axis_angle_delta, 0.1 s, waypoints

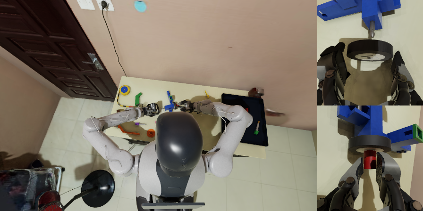R 457 -107 44, 24 83 -50, 74 18 65, 20. L 421 76 41, 33 -81 -48, -94 -22 -26, 69. Camera 26 56 1227, 34 1 -94, -1 -100 -1

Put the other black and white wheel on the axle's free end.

right position: 0.0 0.0 0.0; rotation: -0.16 -0.99 0.03 0.4; gripper: 0.0
left position: 0.2 -0.7 -0.2; rotation: -0.58 0.48 0.66 1.2; gripper: 2.8
